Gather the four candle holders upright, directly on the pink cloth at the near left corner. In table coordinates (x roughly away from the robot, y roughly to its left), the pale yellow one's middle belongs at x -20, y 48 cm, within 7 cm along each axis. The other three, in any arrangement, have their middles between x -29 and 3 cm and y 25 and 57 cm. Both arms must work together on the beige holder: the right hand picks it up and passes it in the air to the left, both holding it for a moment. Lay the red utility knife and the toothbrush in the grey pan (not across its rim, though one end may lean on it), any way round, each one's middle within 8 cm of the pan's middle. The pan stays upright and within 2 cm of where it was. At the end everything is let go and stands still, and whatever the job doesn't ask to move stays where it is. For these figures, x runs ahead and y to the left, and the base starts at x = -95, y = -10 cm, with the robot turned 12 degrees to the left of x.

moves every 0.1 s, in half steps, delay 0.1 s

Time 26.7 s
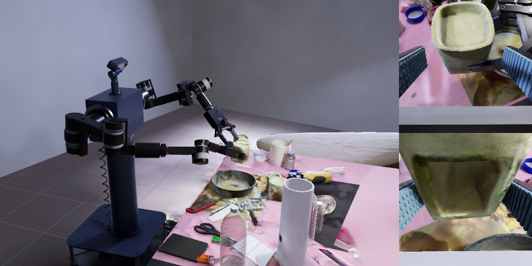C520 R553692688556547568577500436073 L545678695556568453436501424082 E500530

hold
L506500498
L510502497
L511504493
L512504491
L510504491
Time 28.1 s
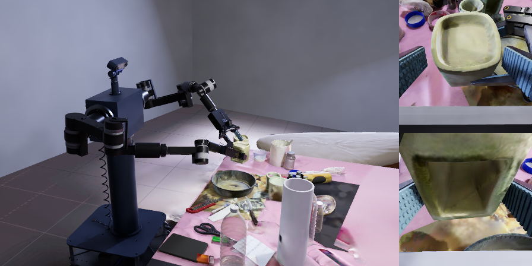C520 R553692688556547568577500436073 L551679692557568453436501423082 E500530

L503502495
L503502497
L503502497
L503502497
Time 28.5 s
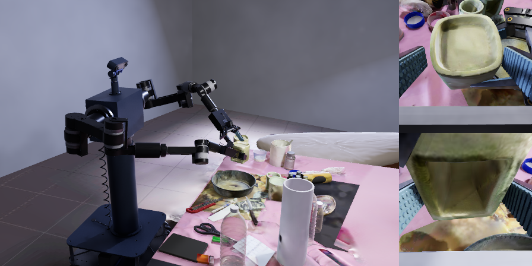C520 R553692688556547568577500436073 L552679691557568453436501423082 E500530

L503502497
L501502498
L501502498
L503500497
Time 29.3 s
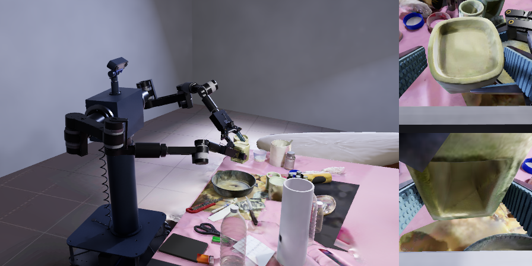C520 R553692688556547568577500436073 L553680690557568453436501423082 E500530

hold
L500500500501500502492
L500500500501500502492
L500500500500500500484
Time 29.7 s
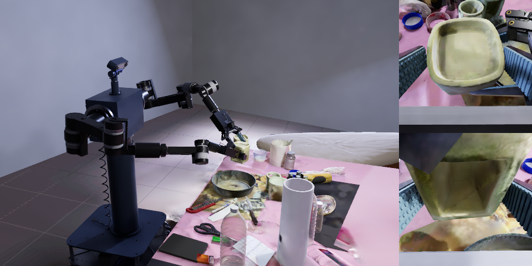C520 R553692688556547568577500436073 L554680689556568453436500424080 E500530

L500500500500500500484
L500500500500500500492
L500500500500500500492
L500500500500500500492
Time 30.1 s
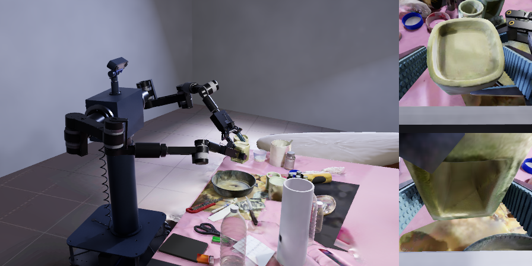C520 R553692688556547568577499436073 L554680689556568453436500424079 E500530

hold
hold
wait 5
R500500500500500500514
R500500500500500500513
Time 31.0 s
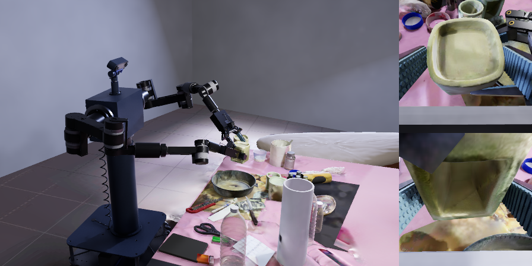C520 R553692688556547568577500436073 L554680689556568453436500424079 E500530

R500500500500500500512
R500502500500500500505
hold
hold
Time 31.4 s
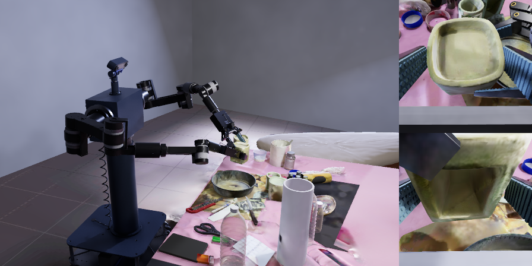C520 R553692688557547568577500436084 L553681689556569453436500423079 E500530

hold
R494496491
R485490483
R484490477
R486490479
R487490481
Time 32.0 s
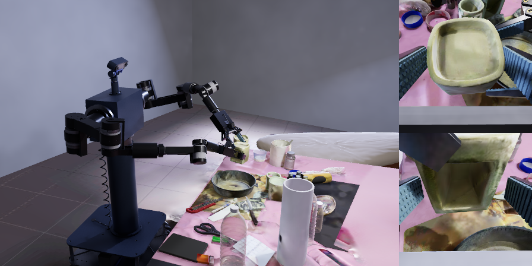C520 R550690684557547568577500436084 L553681689556569453436500423079 E500530

R484490479
R484490477
R484490477
R487490481
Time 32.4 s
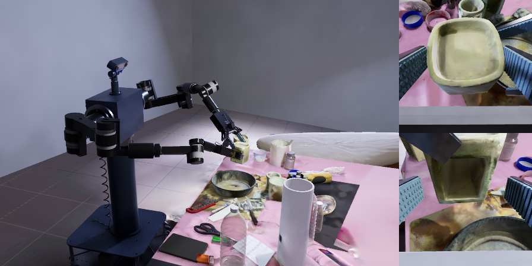C520 R546688680557547568577500436084 L553681689556569453436500423079 E500530

R487492483
R488492485
R490492486
R490494486
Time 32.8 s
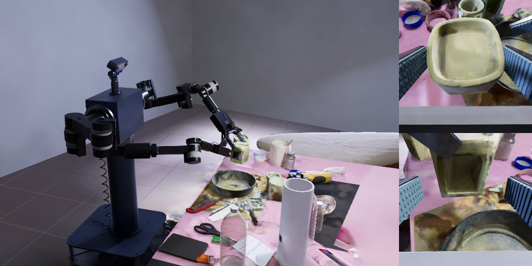C520 R544686677557547568577500436084 L553681689556569453436500423079 E500530

R491494488
R493494489
R494494491
R494496491
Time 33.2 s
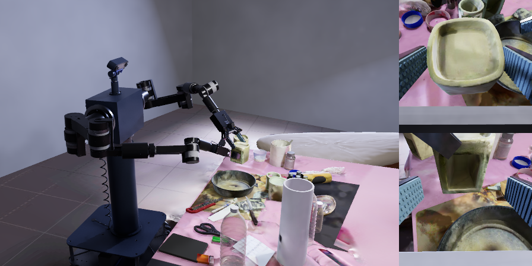C520 R542685674557547568577499436084 L553681689556569453436500423079 E500530

R494496493
R497498495
R494482493500500500460
R491468490500500500460
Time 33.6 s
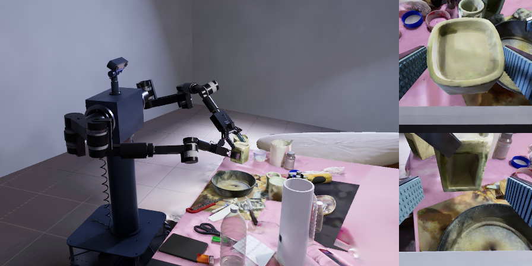C520 R541683673557547568577500436075 L553681689556569453436500423079 E500530

R496478493500500500462
R499494498500500500482
hold
R500500500500500500505
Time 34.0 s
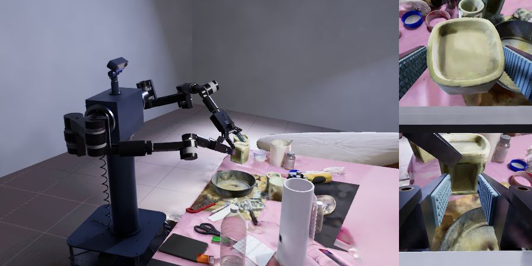C520 R540680672557547568577500436034 L553681689556569453436500423079 E500530

hold
hold
R500504492496500501500
R504516468489500505500
R506528436482498509500
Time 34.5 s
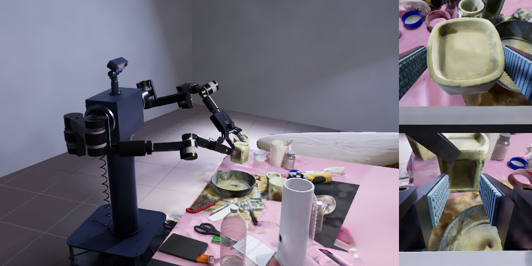C520 R540682668556550566577499436034 L553681689556569453436500423079 E500530

R502536408473500514500
R498542378468504519500
R487542361467506523500
R472534350468510527500
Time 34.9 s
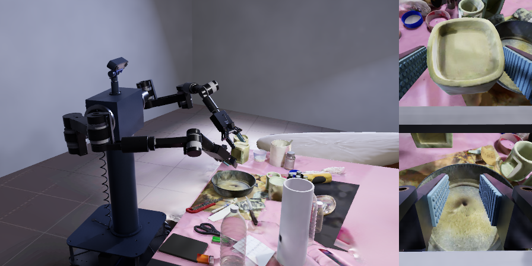C520 R539691643548571551576495435034 L553681689556569453436500423079 E500530

R459526347469512531500
R449514358475514530500
R444506385481514528500
R453502409485514523500
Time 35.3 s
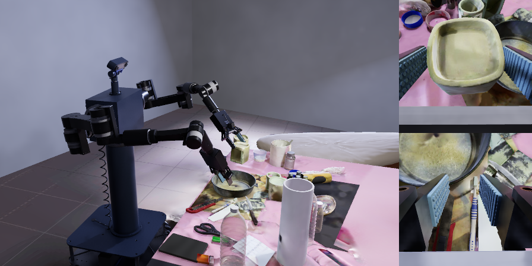C520 R529695613534589531570499428034 L553681689556569453436500423079 E500530

R470498452491508513500
R489498482
hold
hold
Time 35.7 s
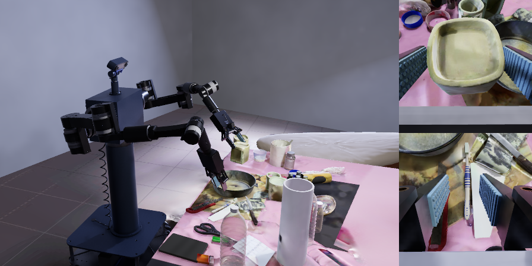C520 R525695607530592527567500426034 L553681689556569453436500423079 E500530

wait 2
L500504506501498502490
L499516525503490503490
L499532550505482505490
L500542570506476507490
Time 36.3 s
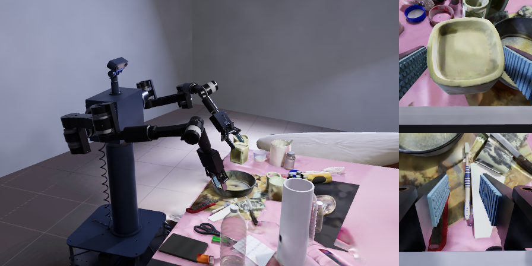C520 R525695607530592527567500426034 L553684695557571459441500419079 E500530

L499544587506468507490
L501542603505462505490
L503536611504460501490
L503528611503460497490
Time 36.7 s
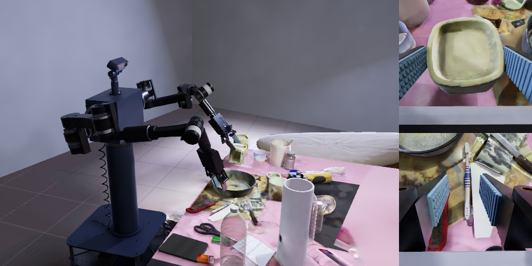C520 R525695607530592527567500426034 L553693716564574478466501406079 E500530

L501518605500462494490
L503508596500464492490
L501502581500470492490
L502498562498476492490
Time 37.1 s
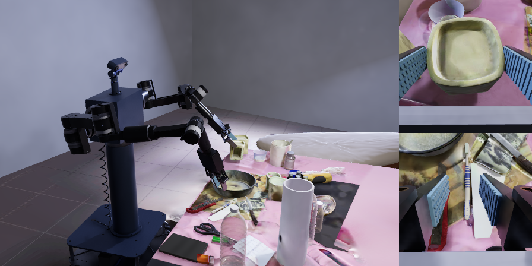C520 R525695607530592527567500426034 L553695736571570496493501400079 E500530

L502498537498486494490
L499500513
hold
hold
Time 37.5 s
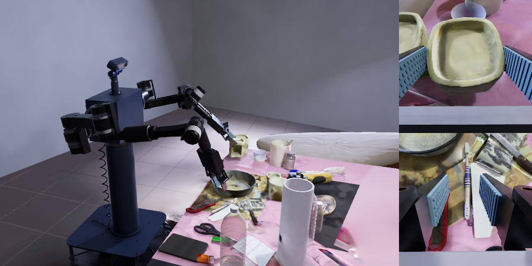C520 R525695607530592527567500426034 L553695741573568500499501400079 E500530

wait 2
L501512502
L501524502
L501520502
L500516500
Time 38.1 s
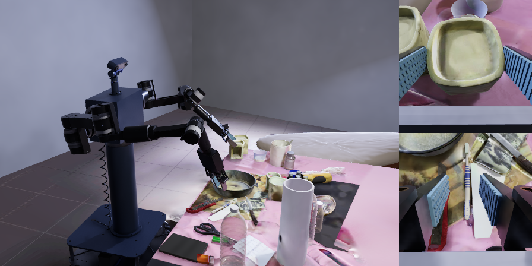C520 R525695607530592527567500426034 L553698741573568500499501400079 E500530

L502516499
L500514500
L500512500
L500506500498500501514
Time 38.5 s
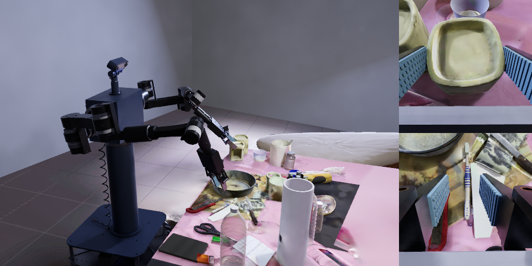C520 R525695607530592527567500426034 L554701741573568500499501400079 E500530

L500502500498500501506
L500500500500500500505
hold
hold
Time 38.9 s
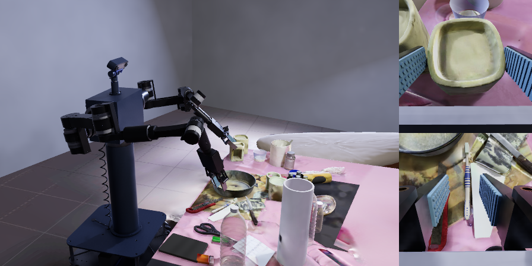C520 R525695607530592527567500426034 L554701741573568500499500400082 E500530

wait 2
L485488500
L473476501
L467468501
L463464500
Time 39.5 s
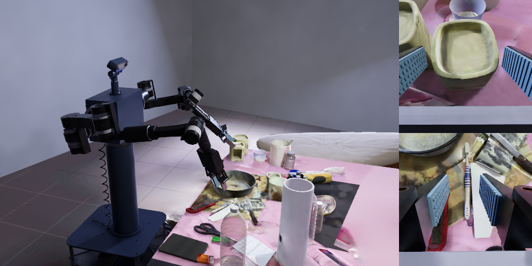C520 R525695607530592527567500426034 L549697741573568499499500400082 E500530

L470466498500508500500
L479468497501516502500
L489474499501522502500
L501478496500528500500
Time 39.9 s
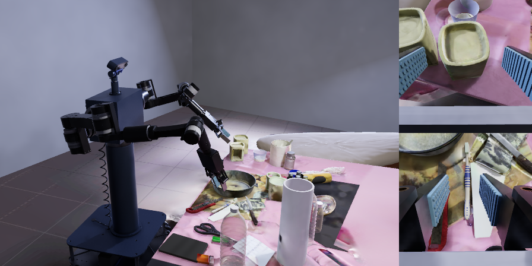C520 R525695607530592527567500426034 L544690740572569492488501401082 E500530

L507484496499532502500
L508486498499532502500
L506488498499526502500
L510490499501524502500
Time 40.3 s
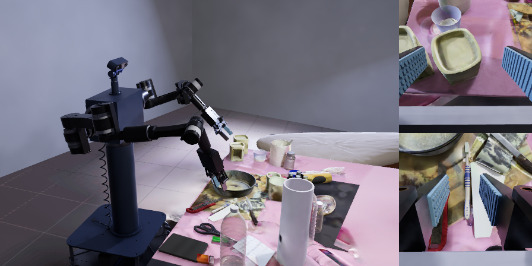C520 R525695607530592527567500426034 L545687739567570476465501406082 E500530

L506492498500518500500
L504494499498510501500
hold
hold
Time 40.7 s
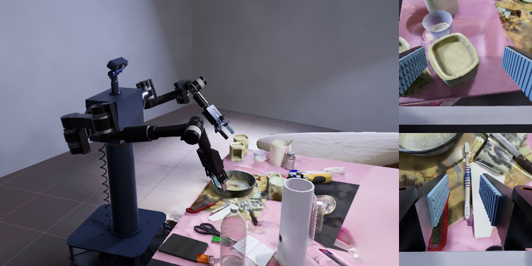C520 R525695607530592527567500426034 L546686738564570469456501410082 E500530

hold
hold
L503504497501504502500
L514512490501514502500
L524518483501520502500
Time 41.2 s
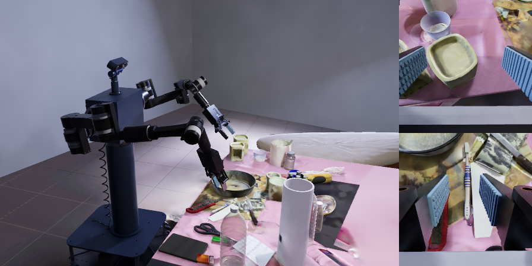C520 R525695607530592527567500426034 L547687737562570466450501413082 E500530

L531518483501522502500
L533514485500520500500
L525508491498512501500
L508504498
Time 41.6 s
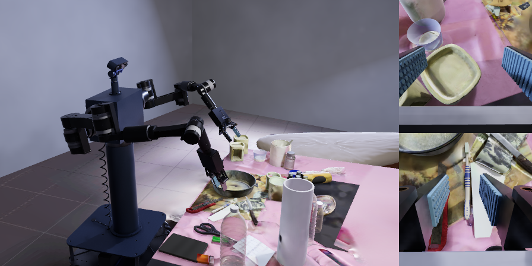C520 R525695607530592527567500426034 L554690734557571457439501421082 E500530

hold
hold
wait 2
R505544497
R508622492500504500500
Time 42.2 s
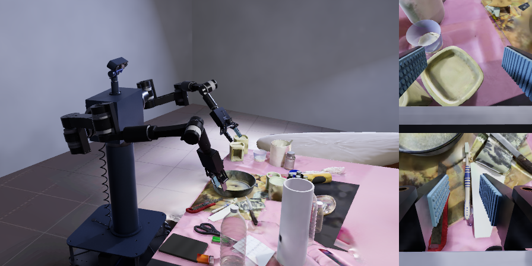C520 R526697607530591527567499426034 L554690734556571457439501421082 E500530

R502636493
R498570499
R498516499
hold
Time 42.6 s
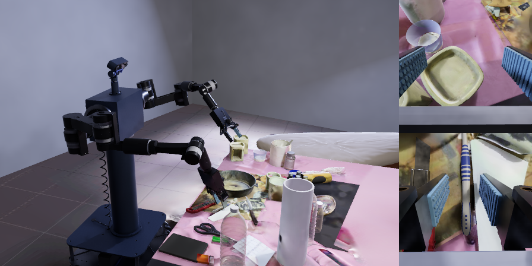C520 R526715606530592526566500425034 L554690734556571457439501421082 E500530

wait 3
R502502499500502500495
R504504499500502500495
R502504499500500500493
R501504498500500500494
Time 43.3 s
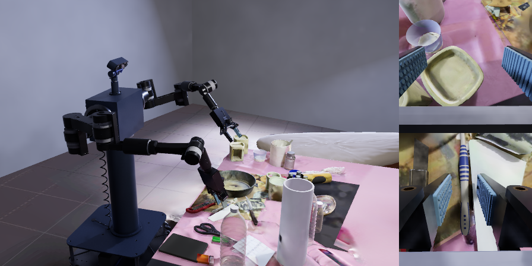C520 R526715605531592526565500424028 L554690734556571457439501421082 E500530

R502504499500500500495
R502504499
R501506502
R501506502
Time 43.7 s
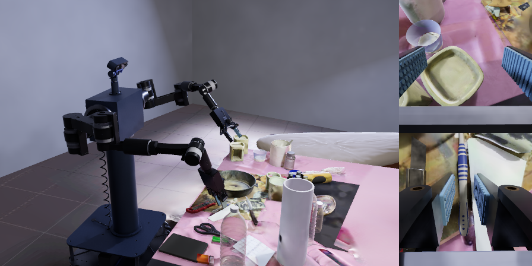C520 R527716605531592526565500424022 L554690734556571457439501421082 E500530

R500504500
R500504500
R502504499
R502506499
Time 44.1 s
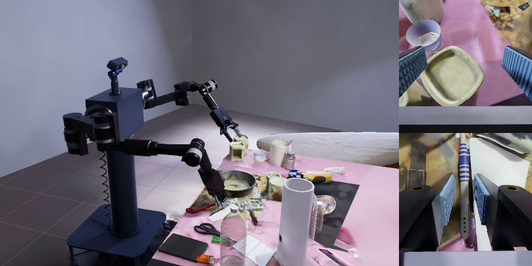C520 R527717606531592526565500424022 L554690734556571457439501421082 E500530

R500506500
R500504500
R500504500
R500500500
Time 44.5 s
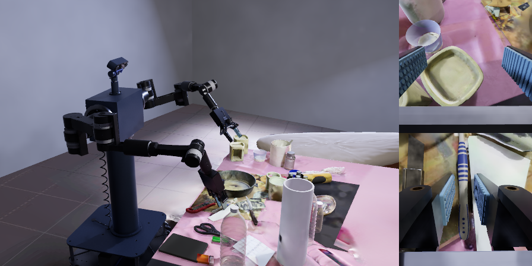C520 R527717605531591526565500424022 L554690734556571457439501421082 E500530

R500500500
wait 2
R500500500
R500498500
R500498500500500500495
R500500500500500500495
R500500500500500500493
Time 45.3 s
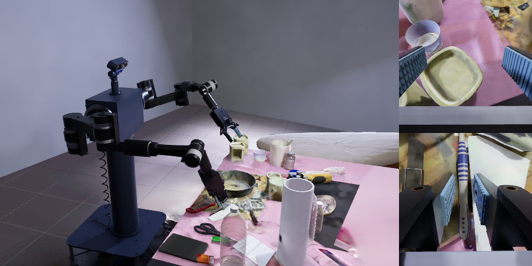C520 R527717605531591526565499424016 L554690734556571457439501421082 E500530

R500500500500500500494
R500500500500500500495
R500500500500500500495
R500500500500500500495
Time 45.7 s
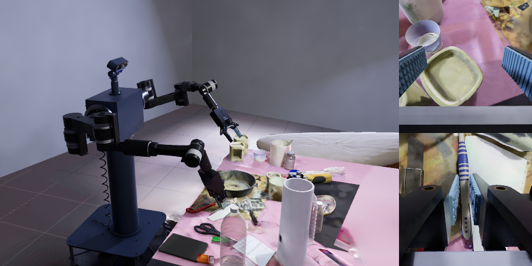C520 R527717605531591526565499424012 L554690734556571457439501421082 E500530

R500500500500500500495
R496488493500500500507
R490478486
R486468481
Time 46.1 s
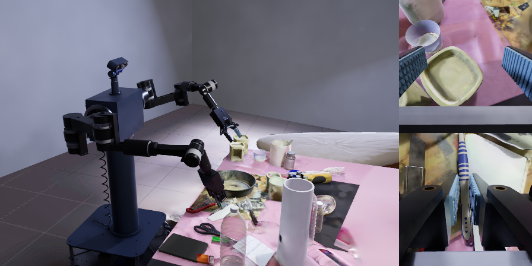C520 R525716604531592526565500424012 L554690734556571457439501421082 E500530

R485460477
R484448525
R483440573
R481436584
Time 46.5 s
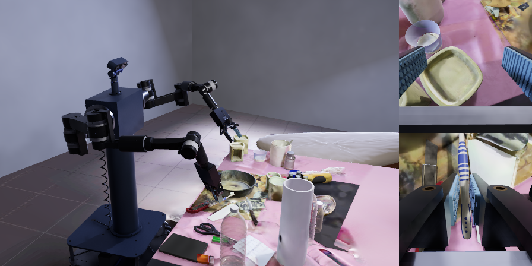C520 R522705609531592526564500423012 L554690734556571457438501421082 E500530

R482436584
R484442577
R486448570
R494470537
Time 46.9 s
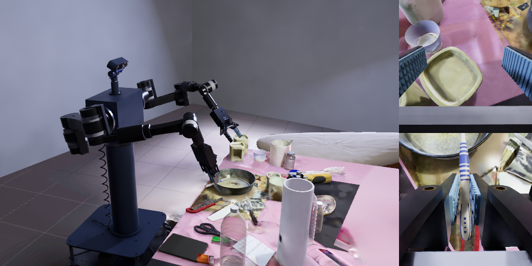C520 R518693626531592526565500424012 L554690734556571457438501421082 E500530

R498492509
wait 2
B504497499
B507493497
B511490496
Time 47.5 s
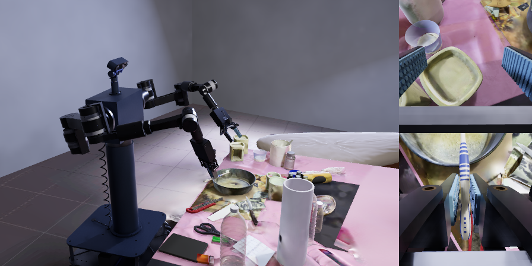C520 R518692627531591526565499424012 L554690734556571457438501421082 E500530

B513488496
B514487496
B514487495
B513487495
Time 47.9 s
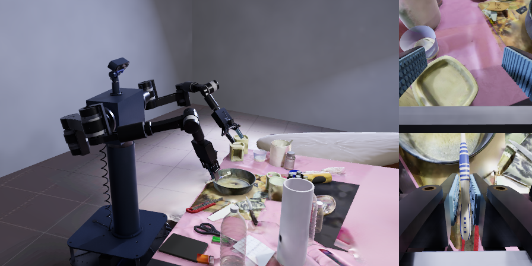C520 R520692622531591526565499424012 L556690729556571457438501422082 E500530

B513486495
B513487495
B514487495
B514487495
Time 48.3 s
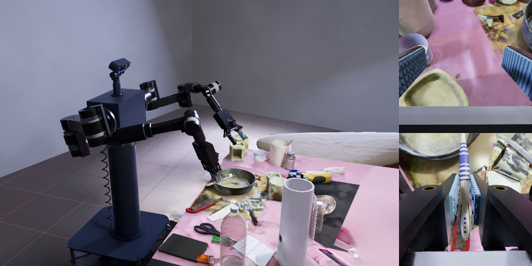C520 R521692617531591525564499423012 L559690723555571456437501422082 E500530

B514487495
B514486495
B514486495
B514486495
